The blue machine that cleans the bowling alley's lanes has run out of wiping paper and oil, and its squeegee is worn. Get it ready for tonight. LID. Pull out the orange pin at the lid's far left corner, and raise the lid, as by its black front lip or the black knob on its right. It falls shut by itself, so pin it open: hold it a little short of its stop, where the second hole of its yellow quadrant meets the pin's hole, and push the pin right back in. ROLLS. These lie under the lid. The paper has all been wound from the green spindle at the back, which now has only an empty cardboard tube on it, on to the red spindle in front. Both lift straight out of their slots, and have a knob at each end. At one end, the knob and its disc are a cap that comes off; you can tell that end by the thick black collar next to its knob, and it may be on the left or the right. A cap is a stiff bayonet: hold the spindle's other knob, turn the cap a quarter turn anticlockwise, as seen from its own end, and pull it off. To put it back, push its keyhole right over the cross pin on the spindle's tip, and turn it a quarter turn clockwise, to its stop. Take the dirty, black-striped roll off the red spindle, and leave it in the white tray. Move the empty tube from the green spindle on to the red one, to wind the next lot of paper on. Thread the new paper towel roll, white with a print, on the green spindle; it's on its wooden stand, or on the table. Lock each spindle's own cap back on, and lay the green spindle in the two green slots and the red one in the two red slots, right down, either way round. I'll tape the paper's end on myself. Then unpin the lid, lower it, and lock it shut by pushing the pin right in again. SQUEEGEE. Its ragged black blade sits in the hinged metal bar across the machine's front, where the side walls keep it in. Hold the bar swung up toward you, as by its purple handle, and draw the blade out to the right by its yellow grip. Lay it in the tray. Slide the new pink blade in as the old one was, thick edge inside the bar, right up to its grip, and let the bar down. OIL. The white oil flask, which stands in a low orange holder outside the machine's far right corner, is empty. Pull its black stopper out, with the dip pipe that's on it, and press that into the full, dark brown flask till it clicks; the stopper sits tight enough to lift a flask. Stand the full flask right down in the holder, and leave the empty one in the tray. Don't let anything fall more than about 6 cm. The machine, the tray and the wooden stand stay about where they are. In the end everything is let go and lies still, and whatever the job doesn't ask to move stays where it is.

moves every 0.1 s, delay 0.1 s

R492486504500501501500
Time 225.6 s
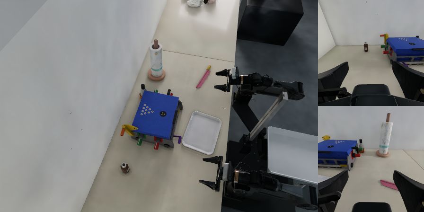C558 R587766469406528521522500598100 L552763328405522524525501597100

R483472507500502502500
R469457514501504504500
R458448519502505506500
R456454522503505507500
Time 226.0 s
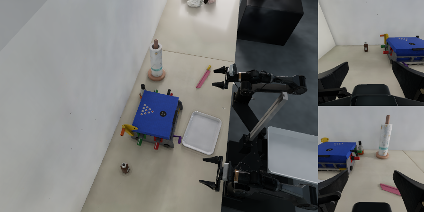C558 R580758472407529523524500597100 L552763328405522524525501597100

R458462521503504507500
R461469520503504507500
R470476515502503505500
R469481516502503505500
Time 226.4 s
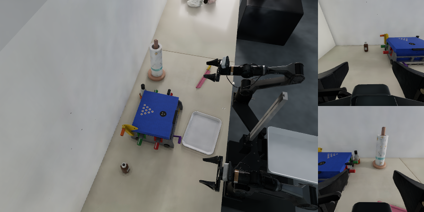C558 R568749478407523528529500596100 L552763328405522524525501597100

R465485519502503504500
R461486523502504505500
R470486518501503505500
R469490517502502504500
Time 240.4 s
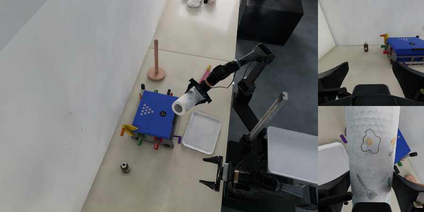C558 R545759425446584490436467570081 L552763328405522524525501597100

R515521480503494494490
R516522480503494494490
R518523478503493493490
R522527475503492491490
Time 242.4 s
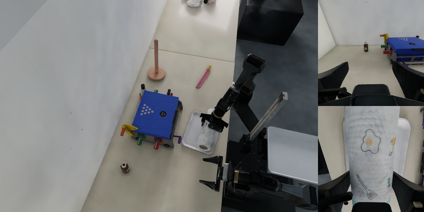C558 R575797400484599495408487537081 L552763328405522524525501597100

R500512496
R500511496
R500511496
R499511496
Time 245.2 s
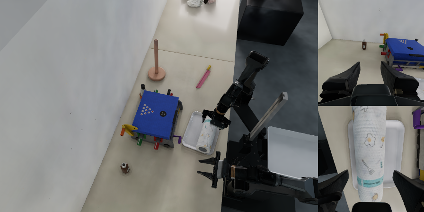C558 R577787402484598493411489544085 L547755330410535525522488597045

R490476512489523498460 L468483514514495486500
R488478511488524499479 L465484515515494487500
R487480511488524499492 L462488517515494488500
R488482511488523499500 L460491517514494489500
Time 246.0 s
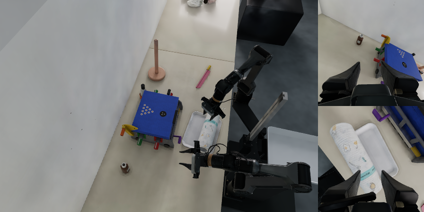C558 R570779410481596480441505581044 L525751339420553527503458591045

R483490514489524500500 L458501522517492491500
R482491515489524500500 L458501523517492491500
R488492510492517500500 L471499516512494495500
R487493511493517500500 L471500517512494496500
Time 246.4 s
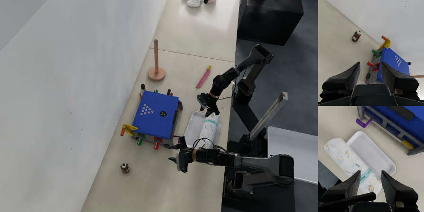C558 R564777415476594476463514592044 L512753346425559530489444582045

R486493513492518500500 L467502518513493495500
R488494511493515500500 L472500515510495496500
R486495512493516500500 L470502517511495495500
R485495514492518500500 L468504520512494493500
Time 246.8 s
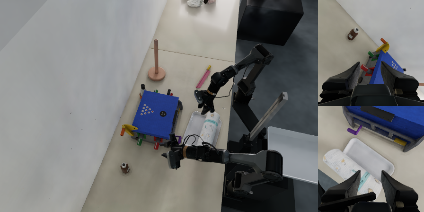C558 R561777418473593475480520596044 L503755351427560532480436574045

R487496512493516500500 L473504518510495494500
R486497514493516500500 L472506518511495493500
R485497516493517500500 L469508520512495493500
R486498514494515500500 L473507518510496493500
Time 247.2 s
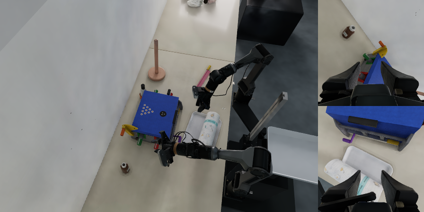C558 R556776424469591474498527596044 L492757357429561535470429564045

R486499515493517500500 L472508519511495493500
R485500517493518500500 L469509521512495493500
R487500515494516500500 L473508519511495494500
R486500517493517500500 L472510520511495493500
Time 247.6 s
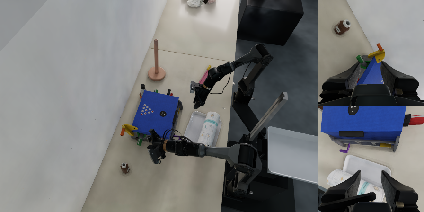C558 R552776428464590474513533594044 L484760362431562537463425555045

R485500519492518500500 L469510522513495493500
R487500516493515500500 L473509519511496494500
R486500517493516500500 L473510520512496494500
R485499519492518500500 L470510522513495493500
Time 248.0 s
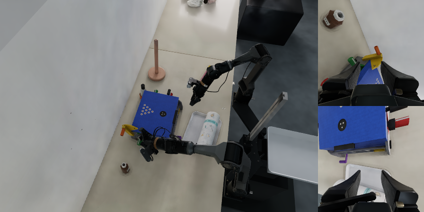C558 R548776434460588474529539587044 L474764367433562540455422544045

R487499517493516500500 L475508519511496494500
R486499518492517501500 L475510520513495494500
R484498520491518501500 L472511521514495494500
R487498516493515501500 L478508518512496496500
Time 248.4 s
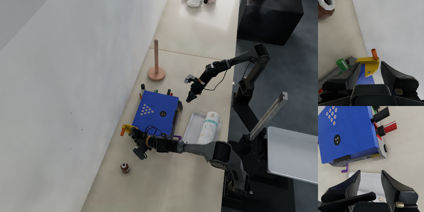C558 R544776440455586475546546576044 L463768374434560545447420529045

R487498517492516501500 L480509517511496495500
R485497518490518501500 L480509517512496495500
R482497522488521501500 L485505514509497497500
R480497522488523502500 L494503509505499498500
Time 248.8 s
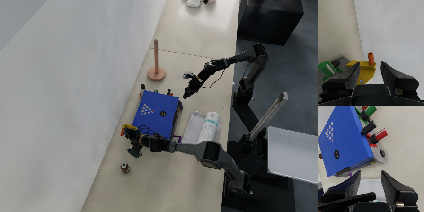C558 R540777445451584476557552564044 L457771377434558547443420518045

R479496521488523502500 L499500506
R478494520487523503500 L500497504
R478493518486523503500 L500498504
R477493517486522503500 L500499504
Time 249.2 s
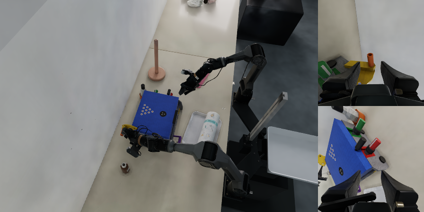C558 R535778451445581479570559540044 L456772378434558548442420516045

R477493515486522503500 L501499503
R477493514486521503500 L501500502
R483493510490515502500
R484493509491514502500
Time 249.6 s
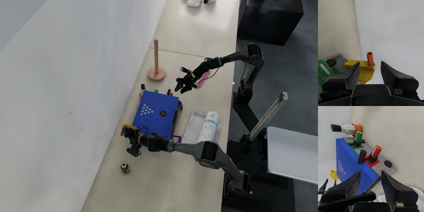C558 R530778455440577481576563515044 L456772379434558549442420516045

R485494508492513502500
R485494508492513503500
R487494506493510503500
R488494506493509502500
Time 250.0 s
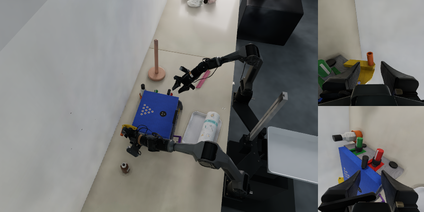C558 R526778457437576482577564499044 L456772379434558549442420515045

R488494506493509502500
R487494506493510502500
R488494506494510502500
R490494505496507502500
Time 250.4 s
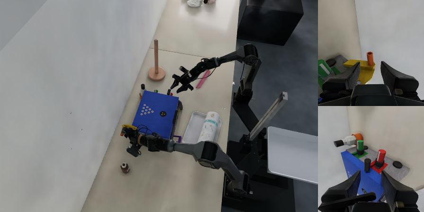C558 R524778458435574484576564486044 L456772379434558549442420515045

R493494504498504502500
R495494502
R496494502
R496494502
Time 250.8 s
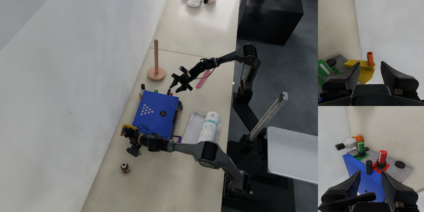C558 R523778459434574484575564483044 L456772379434558549442420516045

R496494502
R496495501
R498497501
R499498501
hold
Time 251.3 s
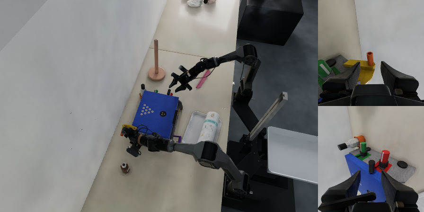C558 R522777459433573485574565482044 L456772379434558549442420516045

hold
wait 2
R495506498500499500488 L494505504
R491511497500499500488 L490508507
R489514496500499500493 L488510509
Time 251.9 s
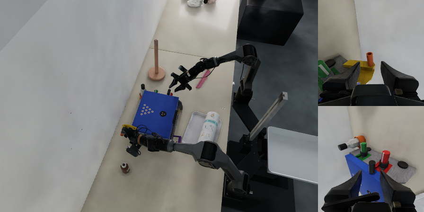C558 R521778459433573485574565482033 L455772380434557549442420515045

R492511495 L491509507
R493509495 L493507506
R493507495 L494505505
R493508495 L494504505
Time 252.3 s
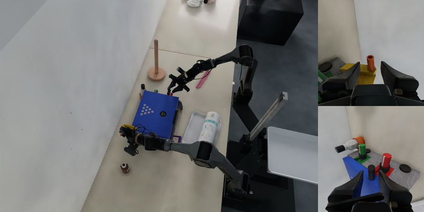C558 R518781459433573485574564481032 L452775382434558549441420515045

R494507495 L494504504
R495506495 L495504504
R495506495 L495505504
R496505495 L496504503
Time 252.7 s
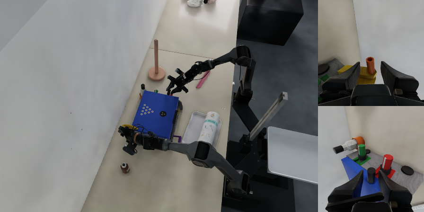C558 R517783459433573485574564481032 L450777383434558549441420515045

R496505495 L496503502
R498503495 L498501501
R499502496
R499501496 L499499500500499500460
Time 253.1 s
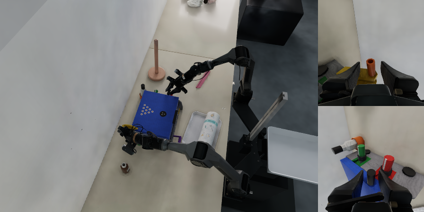C558 R516785459433573485574565481032 L449778384435558549441421515045

R500501496 L499499500500499500460
R500501496 L500499500500500500470
R500501496 L501502500499500500484
R500501497 L500501500499500500484
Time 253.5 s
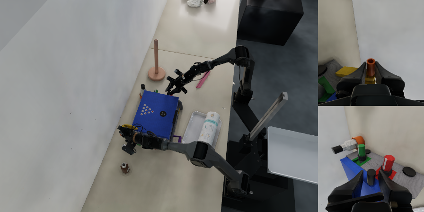C558 R515785458433573485574565482032 L449777384434557549441420515017

R500501498 L500501500499500500484
hold
hold
hold
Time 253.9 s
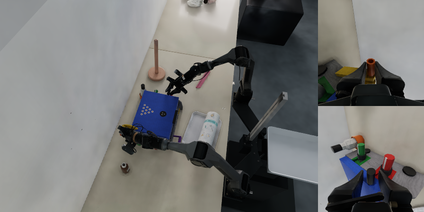C558 R515785458433573484574565482032 L449777384434558548441420515017

hold
L499501496
L498500492
L498500489
L498500490
L498501488
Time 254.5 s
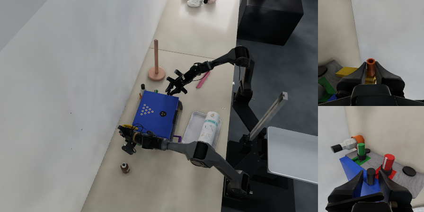C558 R515785458433573484574565482032 L449777384434558549442420516017

L497501486
L497501485
L498501486
L499500489
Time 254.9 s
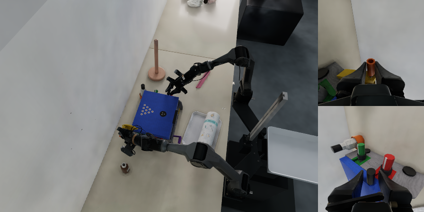C558 R515785458433573484574565482032 L448777382434558549442420516017

L499500491
L499500492
L499500492
L499500492
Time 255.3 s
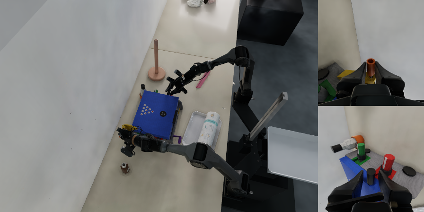C558 R515785458433573484574565482032 L448777381434558549442420516017

L500500493
L500500496
L501500499
hold
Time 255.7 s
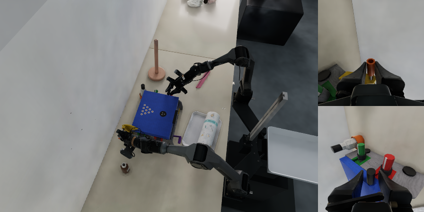C558 R515785458433573484574565482032 L448777379434558548442420516017

hold
hold
hold
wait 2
R500500500500500499468
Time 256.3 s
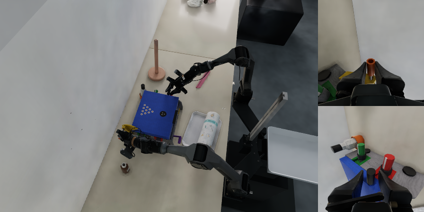C558 R515785458433573484574565482032 L448777379434558548441420515017

R500500500500500499468
R500499500500500500482
R500499500500499500482
R500500500500499500482
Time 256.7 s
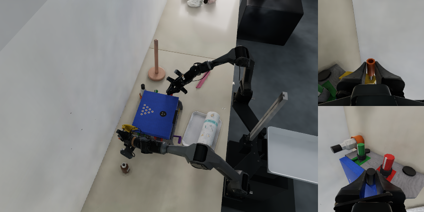C558 R515785458433573484574564482018 L448777379434558548441420515017

R498488500501499502490
R497475499501498504490
R493464501501499506490
R489455503502500508490
R485451504502499509490
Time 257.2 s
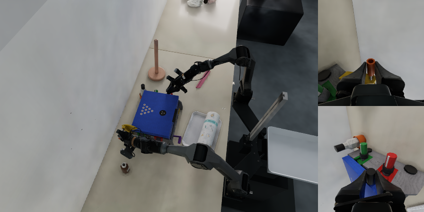C558 R514780458432572484573566482018 L448777379434558548441420515017

R481450505502500510490
R477453507503500510490
R474456508503500510490
R471461509503501509490
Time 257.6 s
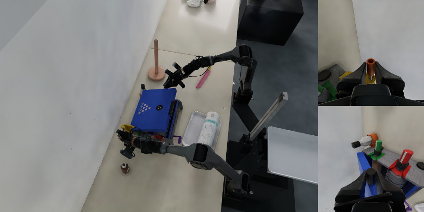C558 R509768459427567485568571484018 L448777379434558548441420515017

R471467509503501508490
R471472509502501507490
R471476509502500507490
R472480508502500506490
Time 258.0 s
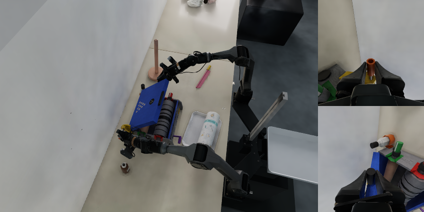C558 R499757462421560487561578485018 L448777379434558548441420515017

R475485506502500505490
R479488505501500504490
R486492504
R489495504
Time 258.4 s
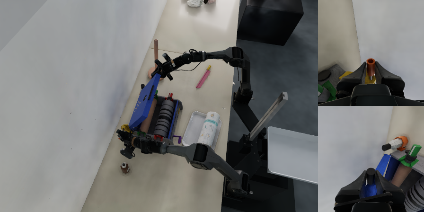C558 R491752464418555488557581487018 L448777379434558548441420515017

R490496503501500502490
R491496502
R491496502
R491497503501500502490
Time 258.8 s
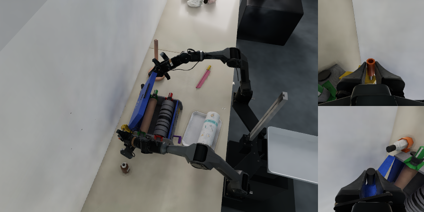C558 R487751465417554488555583487018 L448777379434558548441420515017

R492497503
R492497503
R494497502
R497498501
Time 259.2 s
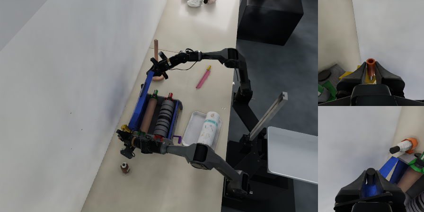C558 R484750466416553489554583487018 L448777379434558548441420515017

hold
hold
hold
L501500506
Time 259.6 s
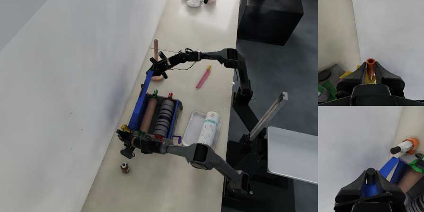C558 R484750466416553489554583487018 L448777379434558548441420515017

L501500510
L501500509
L501500512
L502500514
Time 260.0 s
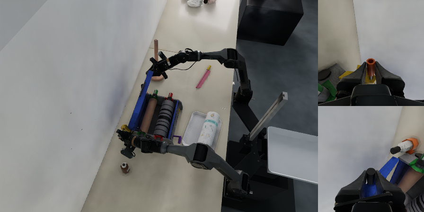C558 R484750466416553489554583487018 L448777379434558548441421515017

L502499515
L502500516
L502499517
L503500518501500501490
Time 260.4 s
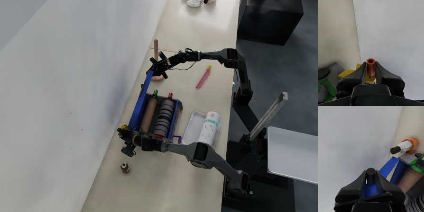C558 R484750466416553489554583487018 L449777381434558547441421515017

L502500515
L501500512
L500500508
L500500507
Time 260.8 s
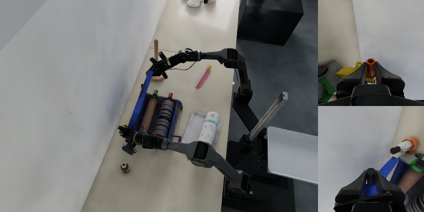C558 R484750466416553489554583487018 L449777384434558548441421515017

L500500507
L500500507
L500500506
L499500504
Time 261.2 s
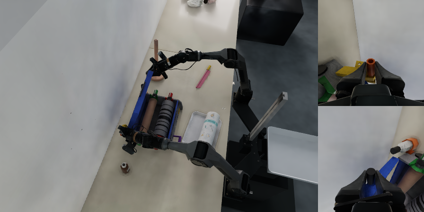C558 R484750466416553489554583487018 L449777384434558548441421515017

L499500504
L500500504
L500500503
L500500503
L500500503
L500500503
L500500503
L500500503
L500500503
L500500503
L500500503
L500500503
R502499498500500501490 L500500499
R504499497 L499500495
R504499498 L499500495
R504499499 L499500496
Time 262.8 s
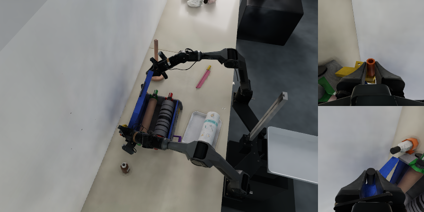C558 R484750466416553489554583487018 L449777384434558548442420516017

R503499500500500501526 L499500496501500499528
R503499499500500501526 L499500496501500499528
R503499499499500501521 L499500495501500499522
R502500499497501500500 L497497490
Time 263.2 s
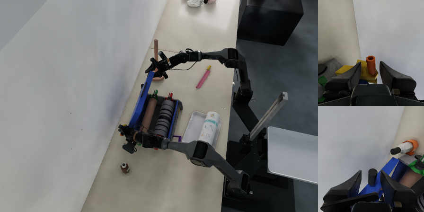C558 R484750466415552489553584491042 L450778386435558549441421516042

R501501500497502500500 L497496489
L497496489
L497496491
R513494502 L506490489500499501500
